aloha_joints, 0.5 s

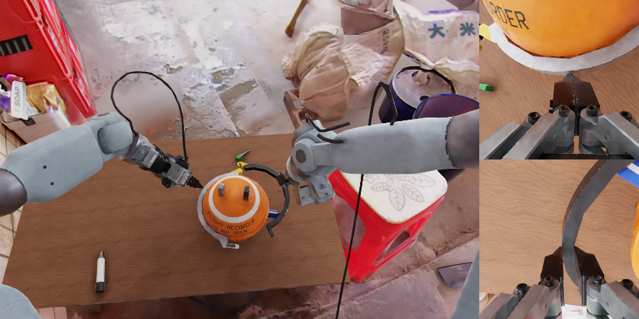R joints 63 69 -121 105 -24 22 -24, 489 -127 552, 24 8 -97, -31 95 0, 11. L joints 141 50 -76 -75 -41 -34 49, 499 110 546, -13 -63 -77, -77 55 -32, 0. Camera 103 31 1381, 50 -4 -87, -8 -100 0
[2.462, 0.869, -1.331, -1.303, -0.717, -0.599, 0.855, 0.00, 1.107, 1.206, -2.114, 1.832, -0.422, 0.378, -0.413, 0.11]

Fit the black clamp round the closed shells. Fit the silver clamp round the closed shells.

[2.463, 0.869, -1.332, -1.304, -0.717, -0.599, 0.855, 0.00, 1.123, 1.194, -2.114, 1.876, -0.450, 0.372, -0.410, 0.00]
